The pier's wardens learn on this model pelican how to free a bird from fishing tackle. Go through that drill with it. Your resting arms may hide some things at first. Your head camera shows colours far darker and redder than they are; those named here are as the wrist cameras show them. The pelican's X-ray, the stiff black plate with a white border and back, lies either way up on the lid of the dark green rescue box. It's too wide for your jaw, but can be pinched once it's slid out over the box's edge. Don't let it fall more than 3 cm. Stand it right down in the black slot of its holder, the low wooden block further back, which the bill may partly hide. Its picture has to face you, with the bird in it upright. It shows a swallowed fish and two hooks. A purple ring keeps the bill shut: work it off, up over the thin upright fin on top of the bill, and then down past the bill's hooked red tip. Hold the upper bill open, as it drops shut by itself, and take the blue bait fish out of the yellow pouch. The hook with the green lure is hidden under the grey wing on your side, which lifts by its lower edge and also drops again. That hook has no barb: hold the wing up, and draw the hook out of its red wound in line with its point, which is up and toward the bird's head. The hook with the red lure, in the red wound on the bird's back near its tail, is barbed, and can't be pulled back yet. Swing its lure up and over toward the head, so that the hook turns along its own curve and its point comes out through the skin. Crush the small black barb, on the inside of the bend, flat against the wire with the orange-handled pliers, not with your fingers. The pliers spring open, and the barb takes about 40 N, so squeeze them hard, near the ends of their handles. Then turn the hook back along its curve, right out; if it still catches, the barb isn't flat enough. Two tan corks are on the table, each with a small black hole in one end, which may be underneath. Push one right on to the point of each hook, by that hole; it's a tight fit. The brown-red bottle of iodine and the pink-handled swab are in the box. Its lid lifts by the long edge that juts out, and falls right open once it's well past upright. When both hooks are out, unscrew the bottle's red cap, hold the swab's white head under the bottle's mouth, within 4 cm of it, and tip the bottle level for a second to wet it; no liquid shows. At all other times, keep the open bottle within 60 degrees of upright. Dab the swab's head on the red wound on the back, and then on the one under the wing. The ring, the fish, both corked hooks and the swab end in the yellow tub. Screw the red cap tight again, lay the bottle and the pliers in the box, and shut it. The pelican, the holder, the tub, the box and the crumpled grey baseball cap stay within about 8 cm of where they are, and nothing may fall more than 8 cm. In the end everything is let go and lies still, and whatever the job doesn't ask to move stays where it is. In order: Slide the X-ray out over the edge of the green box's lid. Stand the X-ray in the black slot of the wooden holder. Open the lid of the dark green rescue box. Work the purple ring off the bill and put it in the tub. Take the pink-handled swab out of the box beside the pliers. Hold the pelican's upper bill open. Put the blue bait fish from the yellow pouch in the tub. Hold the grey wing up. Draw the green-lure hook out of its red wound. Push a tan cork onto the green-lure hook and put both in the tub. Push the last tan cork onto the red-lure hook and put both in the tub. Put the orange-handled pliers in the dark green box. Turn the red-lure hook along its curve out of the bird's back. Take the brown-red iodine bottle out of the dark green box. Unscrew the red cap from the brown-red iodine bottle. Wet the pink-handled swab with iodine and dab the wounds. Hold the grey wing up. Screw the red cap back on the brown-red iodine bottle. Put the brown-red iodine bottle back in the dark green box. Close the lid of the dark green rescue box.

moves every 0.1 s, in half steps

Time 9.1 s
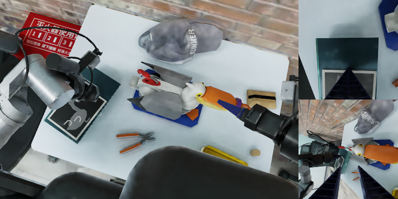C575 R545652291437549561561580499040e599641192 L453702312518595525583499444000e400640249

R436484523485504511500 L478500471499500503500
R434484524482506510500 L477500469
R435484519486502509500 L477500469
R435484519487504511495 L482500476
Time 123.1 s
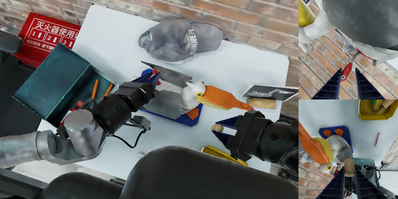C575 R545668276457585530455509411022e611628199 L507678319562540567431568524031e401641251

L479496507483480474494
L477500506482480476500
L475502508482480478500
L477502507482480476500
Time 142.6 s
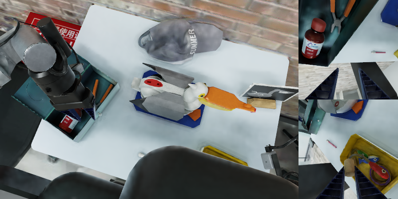C575 R558698245432565536573565521022e601624164 L454690285525590464596474503047e393619268

R497524497536464480490 L455524498516530516506
R497548497505492496490 L455524498514532517506
R497548497 L455520498514532518505
R497536497e483526506 L455520498514530518500e496478508
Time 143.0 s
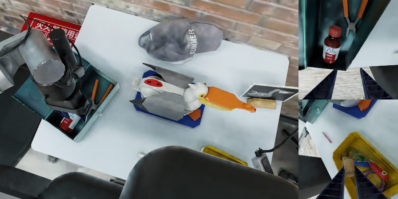C575 R558706245433565535573553542022e598628165 L444695286504596473596489476054e392616269

R499518498500500500514e487516500 L454520496512530517500e494476506
R499504498501500502512 L453518498514532517500
R499500498500500500509 L455518498514532517500
L454518496512532517500
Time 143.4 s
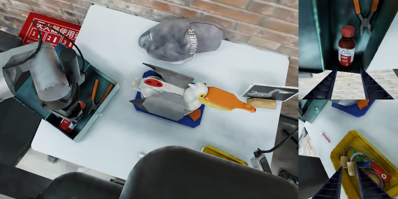C575 R558707245432565535573553542033e597630165 L435698287489598483590503456054e391612270

R508486493 L473510494506518511500
R517476488 L491502492
R519476487 L497500497e500486506
R513480487 Le501484508
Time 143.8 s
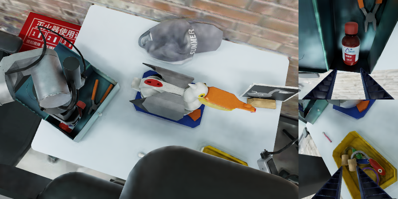C575 R561703244433565536573553542033e598627163 L432699286483598487586508450054e391611270

R509484489
R508488491
R508488491
R506488492
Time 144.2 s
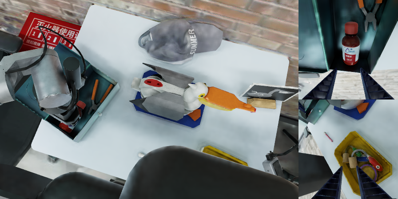C575 R562700243433565536573553542033e599625162 L432699286483598487586508449054e391610271

R506490492
R506490492
R504494492
R501498496e493506498 Le500490506
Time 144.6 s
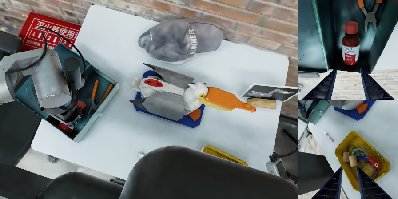C575 R564699242433565536573553542033e599623161 L432699286483598487586508449054e391610271

R499500496e493508498 Le500490506
hold
hold
hold
L503530501496502495500
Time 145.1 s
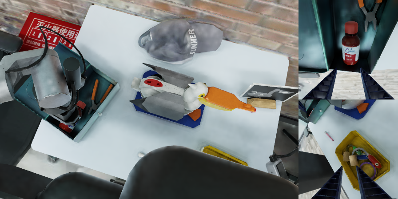C575 R564699242433565535573553542033e598624161 L432700286484598487586507449054e391610271

L504558501492504490500
L497570497494500496500
L495568497
L499540496498500501460
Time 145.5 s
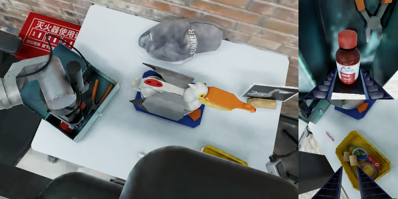C575 R564699242433565535573553542033e598624161 L432713286487598484585503448050e393616270

L497512499500500500460
L499502503500500500460
L498502501500500500460
L499502503500500500460
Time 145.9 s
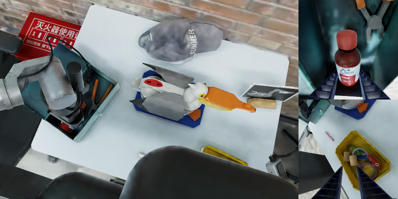C575 R564699242432565535573553542033e598624161 L432714286487598483585503448046e393616270

L494472496
L490442489
L490432489
L488436483
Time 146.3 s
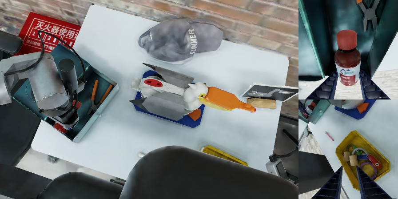C575 R564699242432565535573553542033e598624161 L431704284487598484585502448046e390610270

L484436476
L483438474
L491444480501502497490
L494446483
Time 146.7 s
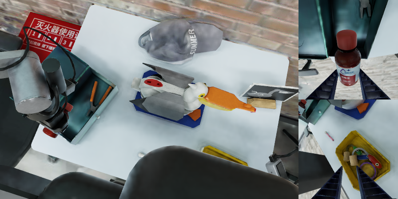C575 R564699242432565535573553542033e599624161 L428690278488598483585502448046e386594267

R500500500468530517500 L499466492503504497490
R500500500437558533500 L507486502503506495490
R504502499431564535500e506506511 L517498507501508491490e496506495
R504502499431564535500e502506508 L526504517505510488490e497516497
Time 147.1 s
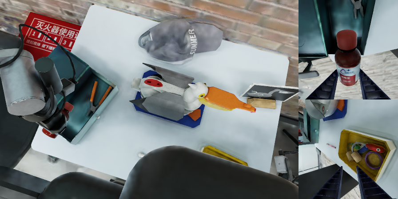C575 R563699241432565535567574492033e600624163 L430687278491598485583499444046e386589266

R501500502433564534500 L543512524506514481490
R502502499433562534500 L559516531507518477490
R502502499460536519500 L538510521506512485490
R504504501460538519500 L542510520508514485490
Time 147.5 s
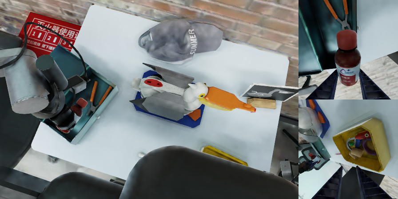C575 R563698242432564535530568433033e601623164 L440690283504599490575490435046e386594266

R503502501438558531500 L558514523510520478490
R503504497460536519500 L540508514505512484490
R503504497460536519500 L537508511508512485490
R502502499437560533500 L557514515512518477490
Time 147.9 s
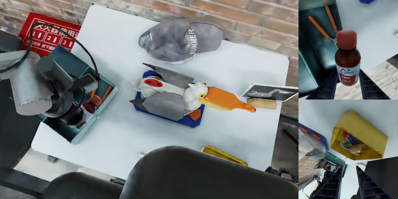C575 R563698242432564535496544410033e602622164 L448692286515599494567486427046e386598266

R482496516453542517500e508492504 L560514510512518477490
R463490535476514497500e516492518 L549514507511516482490
R452478547487504494500 L543512503510514484490
R453476543487504494500 L542512501510514484490
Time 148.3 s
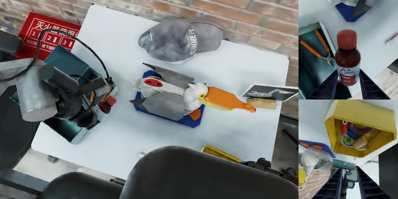C575 R558696248436570532473519405033e606620167 L460694288529596500555483418046e386603265

R451474543485506494500 L544512500510516484490
R453476543485506494500 L542512499510514484490
R450474541487506494505 L542512499511512484490
R449472542487506494505 L543512496512512486490
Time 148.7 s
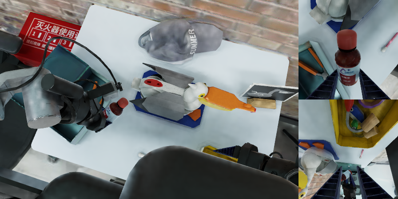C575 R547691258442577526466507406036e611621179 L470697289542591504542485411046e387609263

R450472541488504495500 L542510495512514486490
R450470540485506494500 L544508492511514484490
R449466538485508494500 L544510492512512486490
R449466538489506493500 L542510493512512486490e505538477
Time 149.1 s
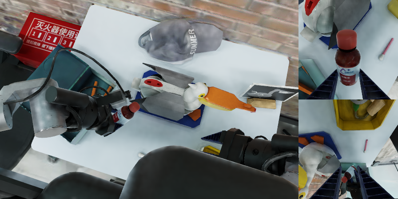C575 R537685266447582521460497408037e611626194 L480699287552585508531489406046e387616260

R450466533489508493500 L542508488514512485490
R446460528487510494500 L541506491516510484490
R449460525489508493500 L542504486514512485490
R449460519491510492505 L549506484518514484490
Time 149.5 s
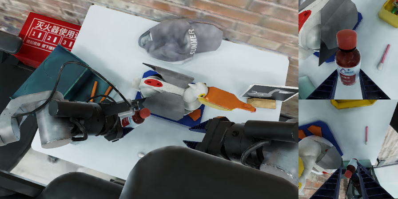C575 R527678272453587517451491413039e608632211 L489700285563577513521498402046e389623255

R449458510492512490505 L561506482521516481490
R463474504496504493500 L560506476519514481490
R482492502 L548504480518512486490
R494504500e490510503 L539504483513510489490
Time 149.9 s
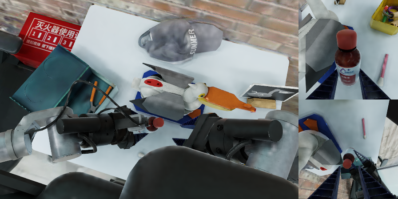C575 R521673273457589516448490415042e603633222 L501700281573566516512511401046e392631250

Re493510498 L520502491506504494490
R498506501 L517500494507502496490
R499510503 L521500493508504493490
R496512501 L522500491508506493490
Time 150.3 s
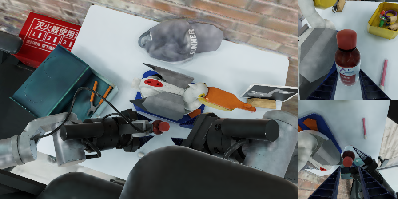C575 R520675273457589516448490415042e602635222 L505700280577562517509516402045e393634247

R496510501 L515504493507504496490
R496508501 L513500494505502496490
R496508499 L511502494505502496490
R496508499 L513500496505504496490
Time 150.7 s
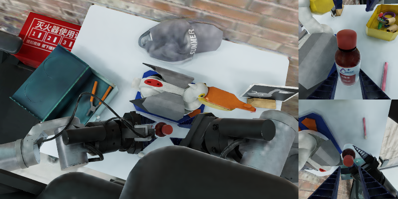C575 R519676273457589516448490415042e601635222 L508700279579559518508519402045e394636246

R496510501500502500500 L513502496505504496490
R498508501 L510500499505502496490
R499504496 L504500499
hold
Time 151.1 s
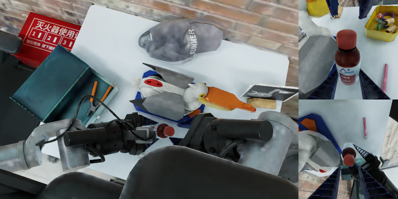C575 R519677274458589517447491416042e601636222 L509701278580557518507521402045e395637245

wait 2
R492516502497500499500
R484530507495500497500
R482536510
R485536507
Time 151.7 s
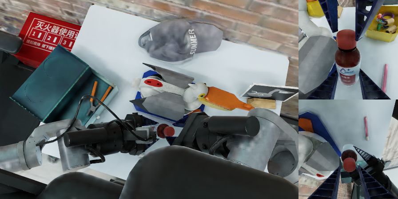C575 R516682275459590515447490416042e598638223 L509700278580557518506521403045e395637245

R492522502
R497508499498498501460
R500502500500500500460
R500502500500500500472
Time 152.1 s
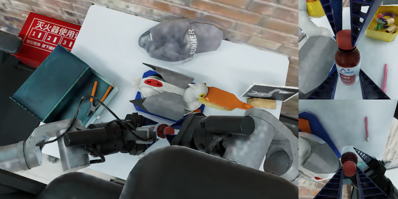C575 R515684275458590515447489416028e597639223 L509700278580557518506521403046e395637245

R500500500500500500472
R500500500500500500472
R500502500518458492490
R500502500537418486490
R501500502541408484490
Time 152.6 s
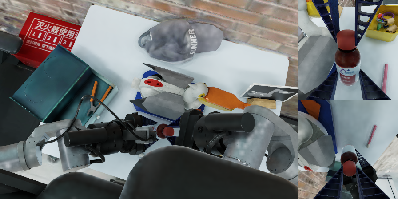C575 R515684275459590515485509402028e599636226 L509701278580557518506521403046e395637245

R502500499541408484490e506478525
R502502499541408484490e502482525
R500502500541410484490
R502502499541408483490
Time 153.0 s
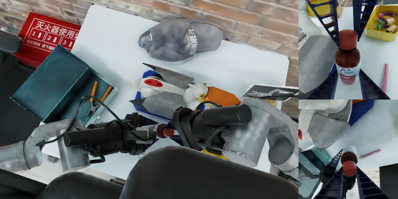C575 R515684275458590515546535418028e601631231 L509701278580557518506521403046e395637245

R502500499541408483490
R508488498522450491490
R513476496503490497490e508490499 L504496499
R517470494e509490495
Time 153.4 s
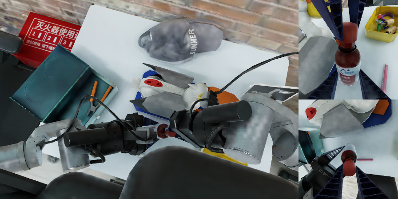C575 R517681275459590514576542450028e602626235 L510700278580557518506521403046e395637245

R515468495
R510480499 L498504501
R503492503 L498502501
hold
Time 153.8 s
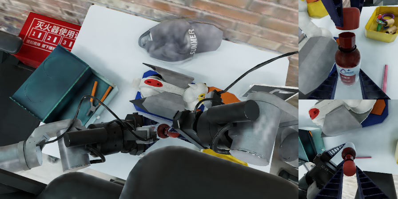C575 R518678274459590514576542450028e603624235 L510700278580557518507521403045e395636244

hold
L498504501
L498504501
L498504501
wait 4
R500500500519458494490 L471500509499488490490
R500500500538418488490 L444498522496476482490
R500502500541408484490 L425508527496470482490
R499502498541408484490 L430502529498470480490
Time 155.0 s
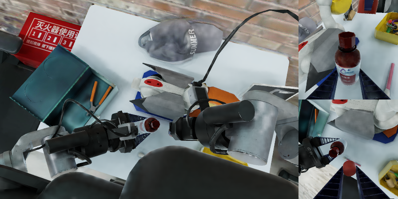C575 R519677274459590515591539512029e604621237 L500699283583546531525518405045e390632237

R499502498541408484490 L426506526496470480490
R499502498541408484490e497492511 L427504528496472480490
R499500498541408484490e496494508 L456506514497484490490
R497500497541408484490 L484504503
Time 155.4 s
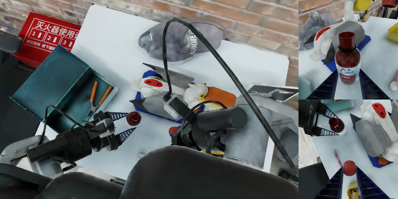C575 R519677274460590515560514578029e604618240 L489700287582538542541512410045e388628231

R526514496520442483490
R554528493499478479490
R552526498498492482490
R539536498496490480490
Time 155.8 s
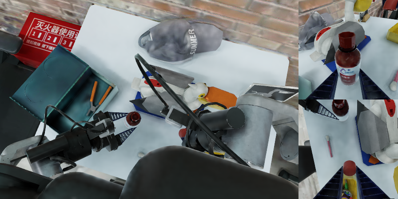C575 R527682273469595511544504590029e604615240 L489700287582538543541512410045e388628230

R541552495494486477490
R530546494496490482490
R530548494494490483490
R532558496493486479490
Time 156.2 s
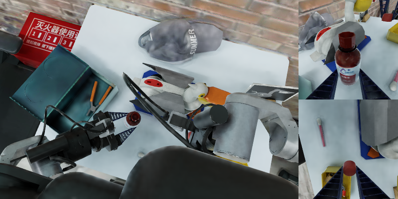C575 R535692273483598506536501593029e601616243 L489700287582538543541512410045e388628230

R526550496496490480490
R525552494496490480490
R529562493493486479490
R523550493494490483490e475526508
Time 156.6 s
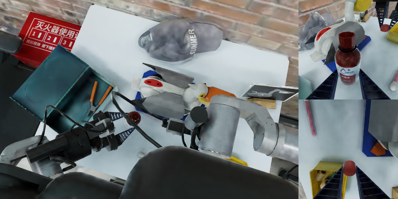C575 R540702272495600502529500596029e597620246 L489700287582538543541512410045e388628230

R511552496497496490490e480530498
R504568494
R504566492497498497490
R502546493
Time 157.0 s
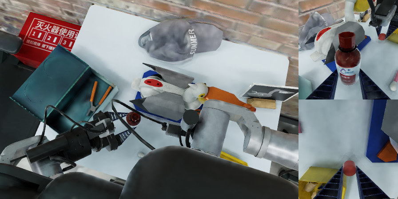C575 R542714272500600501526499596029e594626245 L489700287582538543541512410045e388628230

R499534496
R501520497500500500514
R499508496498500501514
R499504496498500501511
